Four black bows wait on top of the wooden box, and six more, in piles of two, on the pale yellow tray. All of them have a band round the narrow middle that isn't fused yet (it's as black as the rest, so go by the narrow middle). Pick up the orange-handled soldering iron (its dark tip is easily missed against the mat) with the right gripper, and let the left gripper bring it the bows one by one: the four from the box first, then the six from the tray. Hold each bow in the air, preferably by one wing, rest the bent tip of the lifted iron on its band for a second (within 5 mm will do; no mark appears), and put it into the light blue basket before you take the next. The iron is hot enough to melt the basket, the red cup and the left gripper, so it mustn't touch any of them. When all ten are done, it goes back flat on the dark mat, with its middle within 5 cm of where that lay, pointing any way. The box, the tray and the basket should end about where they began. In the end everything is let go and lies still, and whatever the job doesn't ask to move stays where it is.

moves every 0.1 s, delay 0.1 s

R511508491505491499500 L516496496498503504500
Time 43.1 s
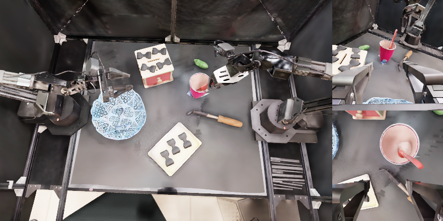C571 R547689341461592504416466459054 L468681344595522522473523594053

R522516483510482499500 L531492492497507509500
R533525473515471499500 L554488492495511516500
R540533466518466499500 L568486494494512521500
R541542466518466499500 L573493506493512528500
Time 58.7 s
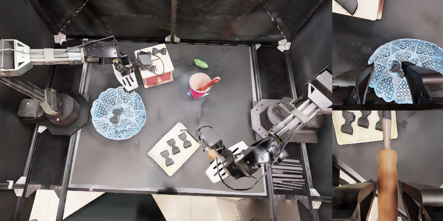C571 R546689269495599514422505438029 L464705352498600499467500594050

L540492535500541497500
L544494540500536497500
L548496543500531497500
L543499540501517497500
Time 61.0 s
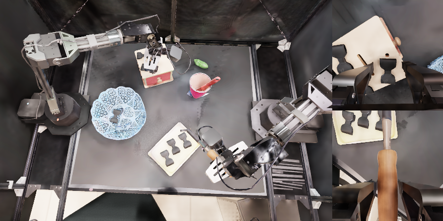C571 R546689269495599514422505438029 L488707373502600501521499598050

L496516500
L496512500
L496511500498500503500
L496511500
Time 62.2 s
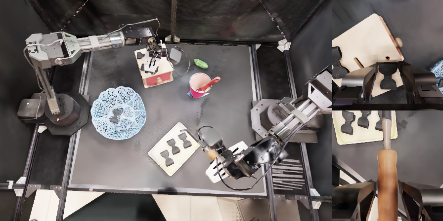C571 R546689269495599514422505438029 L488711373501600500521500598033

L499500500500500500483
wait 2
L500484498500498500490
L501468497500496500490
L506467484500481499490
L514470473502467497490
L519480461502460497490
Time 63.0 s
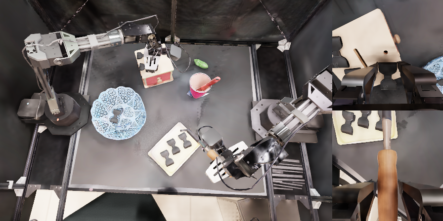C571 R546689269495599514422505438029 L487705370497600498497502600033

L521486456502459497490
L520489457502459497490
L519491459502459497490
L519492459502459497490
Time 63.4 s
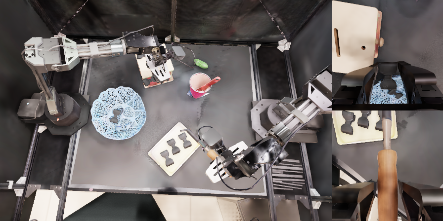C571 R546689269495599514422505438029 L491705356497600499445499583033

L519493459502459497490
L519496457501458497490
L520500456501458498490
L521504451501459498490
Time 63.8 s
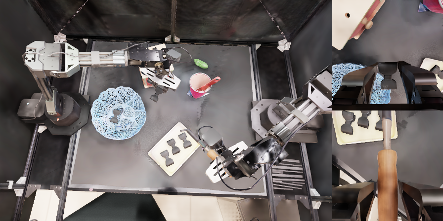C571 R546689269495599514422505438029 L496704342499600500408499540033

L522506448501459498490
L523511443501459498490
L524513440501459499490
R490505509 L521512446500466499490
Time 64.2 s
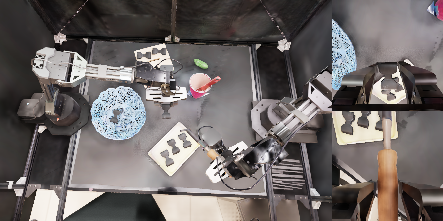C571 R546689269495599514422505438029 L502709323499600500401499485033

R481510518 L518510454500473498490
R481514518 L512504474501485498490
R486518515 L508499487501495498490
R495519508502501497490 L505496495
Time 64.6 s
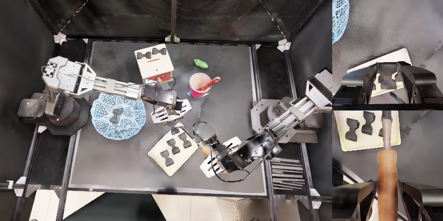C571 R540691273493599513421502438029 L505713312499600500407499463033

R500517504502500497490 L505495498
R501513504502500497490 L504495497
R501510503 L504496498
R502510503502500497490 L502497497
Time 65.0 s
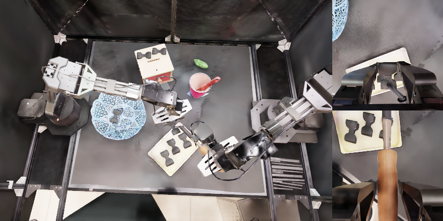C571 R540692273493599513422503438029 L506712313500600500407500462033

R502509503 L501498498
R501509504 L500499498
R501507503
R501504502
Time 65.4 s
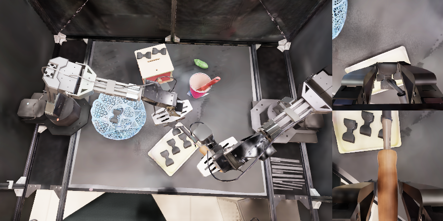C571 R540694273495599514422505438029 L506712312500600501407500462033

R500502502
hold
hold
hold
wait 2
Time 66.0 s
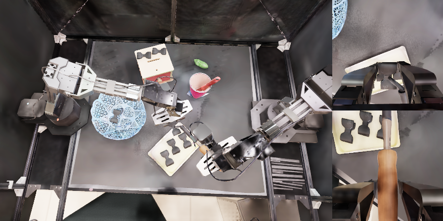C571 R540695274495599514422505438029 L506712312500600501407500462033

hold
hold
hold
hold
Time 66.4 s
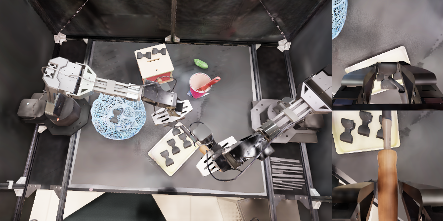C571 R540695274495599514422505438029 L506712312500600501407500462033

hold
hold
hold
R505492495 L488499504500503500490
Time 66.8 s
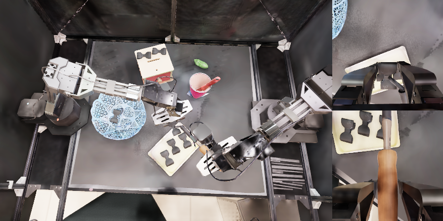C571 R540695274495599514422505438029 L506712312500600501407500462033

R511484491 L476498507500507500490
R515481485 L457494514500514500490
R516479479498499503490 L444493520499517499490
R510482484497499504490 L436494524499519499490
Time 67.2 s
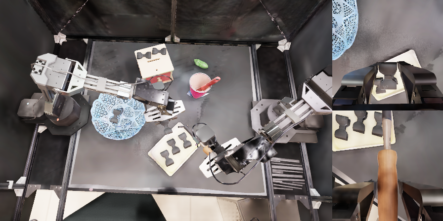C571 R545693271498599516421509439029 L493711314500600501403500478033

R504486490498499503490 L433495526500518500490
R500488495498500503490 L432497527500518500490
R499489496498500503490 L432498527500519500490
R498489495498500503490 L433505526500518500490
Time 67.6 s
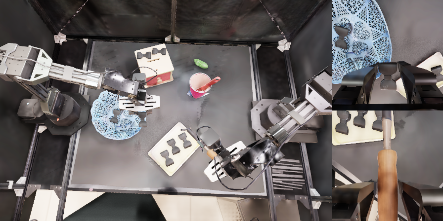C571 R546692270498599516422508438029 L470709322501600500400501504033

R498489495498500503490 L435511525500517501490
R499492497 L450528519501512502490
R500495498 L465543515501507502490
R500497499 L481553509500504502490
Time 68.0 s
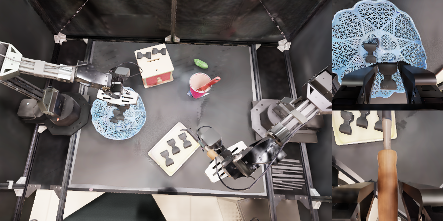C571 R546690269496599515422506438029 L453715329502600500402502521033

L490555506
L494551504
L494546503
L494530503
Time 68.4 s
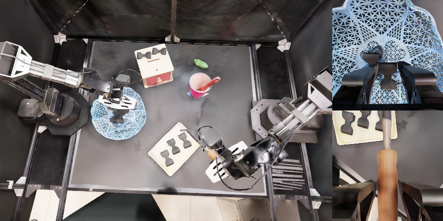C571 R546689269495599514422505438029 L452730330503600500403503523033

L493517503500499503490
L493510504500499503490
L493508503500499503490
L493508504500499503490
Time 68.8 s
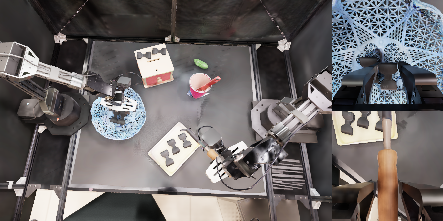C571 R546689269495599514422505438029 L452733330503600500403503523033

L493508503500499503490
L495505503
L497503502
L498502501
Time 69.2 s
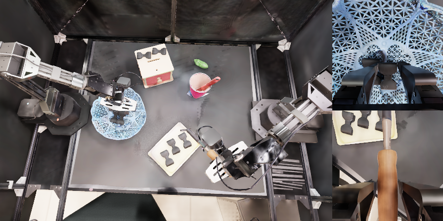C571 R546689269495599514422505438029 L451734330501600501403501522033

hold
hold
hold
hold
L500500500500500500514
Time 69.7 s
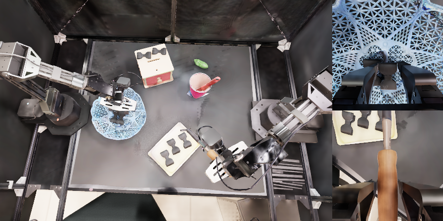C571 R546689269495599514422505438029 L450735330500600501403500522033

L500500500500500500514
L500500500500500500511
hold
hold
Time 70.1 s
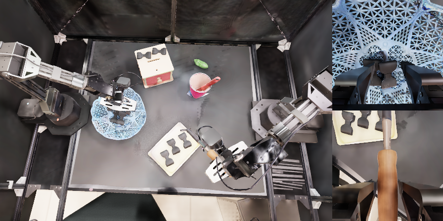C571 R546689269495599514422505438029 L450735330500600501403500522046

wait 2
L500484500
L500468500
L503444500
L506428501
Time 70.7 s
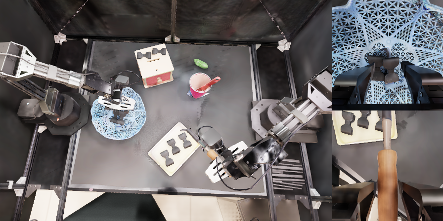C571 R546689269495599514422505438029 L449727331499600500403498522046

L516429516500511498500
L524437529500521498500
L536458548500529498500
L543476557500535498500
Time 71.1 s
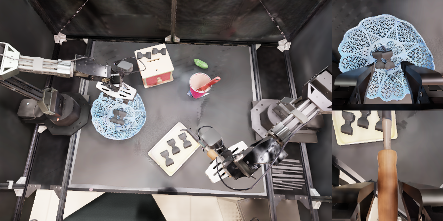C571 R546689269495599514422505438029 L458705341499600500414499552046

L546489562500538499500
L547493564500538498500
L548493564500538498505
L548492563500539498505
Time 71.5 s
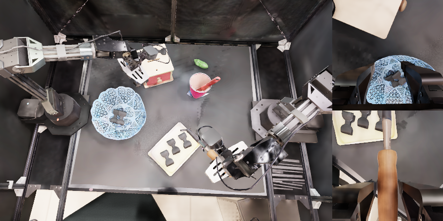C571 R546689269495599514422505438029 L472705360499600499446500584047

L548491563500539498500
L548491563501539497500
L547492561501531496500
L545494559501523497500
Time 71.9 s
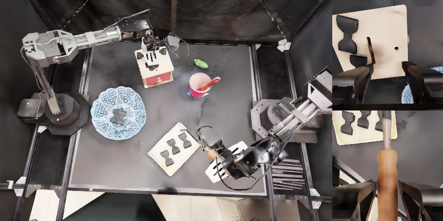C571 R546689269495599514422505438029 L488706382498600499493501600050

L538496549501512497500
L531497540501505497500
L520493524502501497500
L512489510502500496500
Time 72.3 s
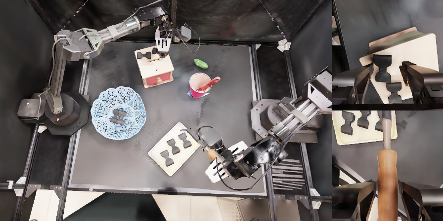C571 R546689269495599514422505438029 L498709396497600498504502600050

L507486503502500496500
L506485501501500496500
L507485500501500496500
L506485500502500496500
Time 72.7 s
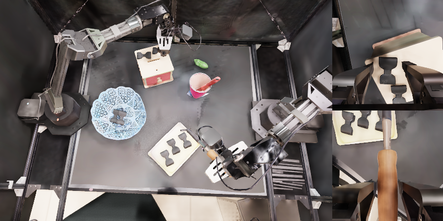C571 R546689269495599514422505438029 L498709397498600498504502600050

L504489500501500497500
L503490500
L503490499
L501492500
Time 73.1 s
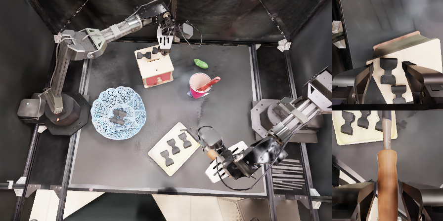C571 R546689269495599514422505438029 L499707397500600499504501600050

L500494500
L500496500
hold
hold
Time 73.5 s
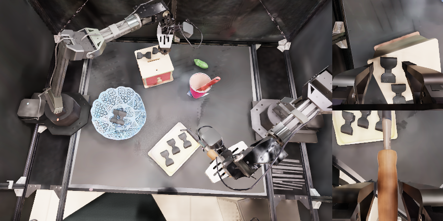C571 R546689269495599514422505438029 L499706397500600499504501600050

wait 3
L500510500
L500520500
L499519499
L498513499
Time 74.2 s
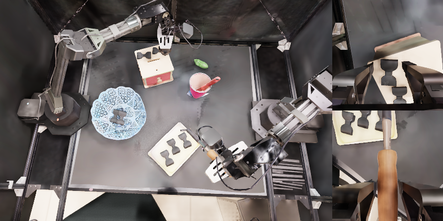C571 R546689269495599514422505438029 L500709398502600500504500600050

L498508499
L498506499
L498506499
L499505499
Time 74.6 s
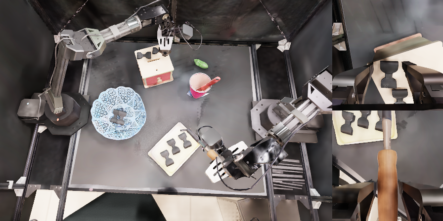C571 R546689269495599514422505438029 L500710397501600500504500600050

L499504499
L499504499
L500503499500501501466
L500501500500500500466
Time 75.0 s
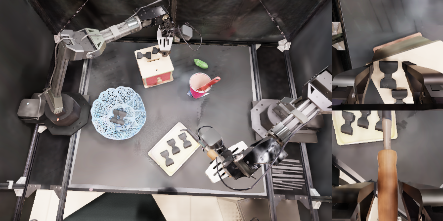C571 R546689269495599514422505438029 L499710397501600499504501600038

L500501500500500500478
L500501500500500500483
L500501500500500500483
L500501500500500501483
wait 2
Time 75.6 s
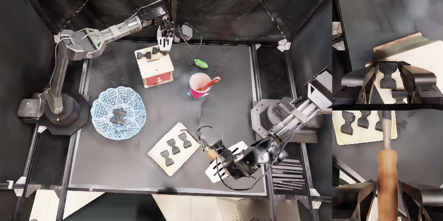C571 R546689269495599514422505438029 L499711397501600499504501600033

L501485498500499500490
L501468496500498500490
L504470476501482500490
L507477457501467499490
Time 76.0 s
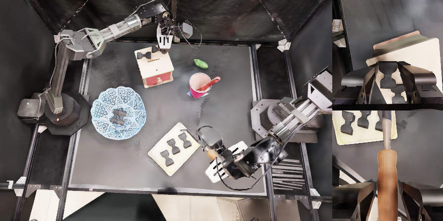C571 R546689269495599514422505438029 L499706396499600499494501600033

L509485442501461498490
L509491438501460498490
L507495439501459499490
L505496441501459499490
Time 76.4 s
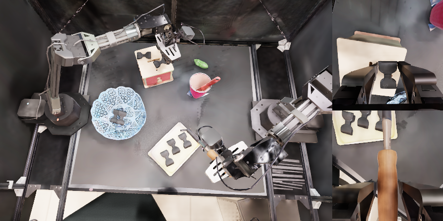C571 R546689269495599514422505438029 L501703375499600499443500582033

L505497441501459499490
L505497441501459499490
L506500438501459499490
L506502435500459499490
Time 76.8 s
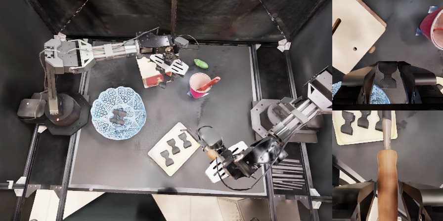C571 R546689269495599514422505438029 L503704354499600500408500539033

L505506431500461499490
L505509429501463500490
L505513428501466500490
L505516429500468500490
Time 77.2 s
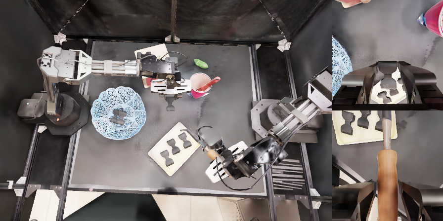C571 R546689269495599514422505438029 L505706329501600500401501489033

R490505508 L503517443500475501490
R480509517 L501517457500480502490
R480513517 L500512478501489502490
R486518514 L501507492501496501490
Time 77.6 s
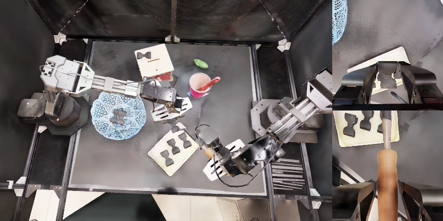C571 R541691273494599513421503438029 L505711312500600500407500463033

R495517508 L502504499
R499514504 L502503501
R500510503 L501503501
R500508503 L501502501
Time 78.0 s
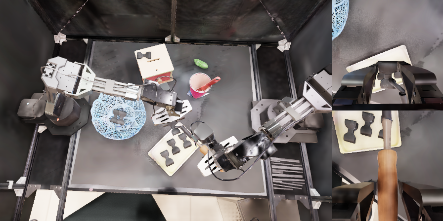C571 R540693273494599513422503438029 L506711311500600500407500462033

R501507503
R501507503
R501506503
R500503502
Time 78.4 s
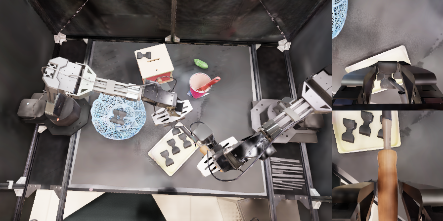C571 R541694273495599514422505438029 L506712312500600500407500462033

R500502501
hold
hold
hold
hold
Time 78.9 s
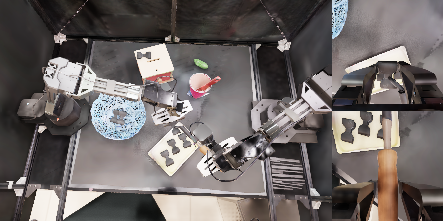C571 R540695274495599514422505438029 L506712312500600501407500462033

hold
hold
hold
hold
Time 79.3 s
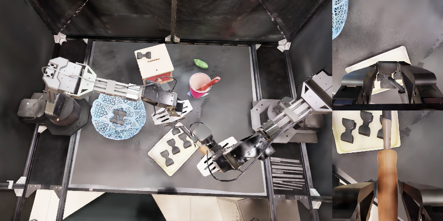C571 R540695274495599514422505438029 L506712312500600501407500462033

hold
hold
hold
R505492496 L486499504500505500490
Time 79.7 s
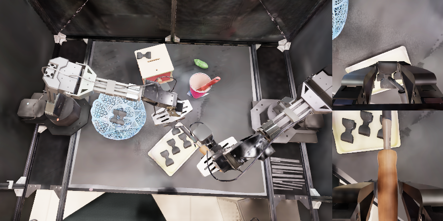C571 R540695274495599514422505438029 L506712312500600501407500462033

R510484492 L473499509500509500490
R515481486 L451495517500516500490
R516479480498499502490 L437493524500521500490
R511481482497498503490 L428493528500522500490
